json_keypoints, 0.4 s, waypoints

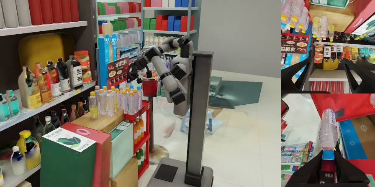R 518 -250 193, 53 -19 -83, 33 94 -1, 29. L 279 250 433, 77 -2 -63, 1 100 -2, 89. Camera -345 1682 846, 34 -88 -34, -93 -36 0
{"right": {"points": [454.7, -226.5, 292.1, 509.8, -273.1, 193.1, 526.3, -226.6, 192.7]}, "left": {"points": [185.7, 252.4, 509.2, 279.0, 304.9, 432.2, 278.2, 195.5, 434.4]}}

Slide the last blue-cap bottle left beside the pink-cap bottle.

{"right": {"points": [452.6, -220.4, 304.8, 510.3, -260.8, 205.8, 522.7, -224.7, 205.6]}, "left": {"points": [185.7, 252.1, 509.1, 279.0, 304.4, 432.0, 278.1, 195.1, 434.2]}}
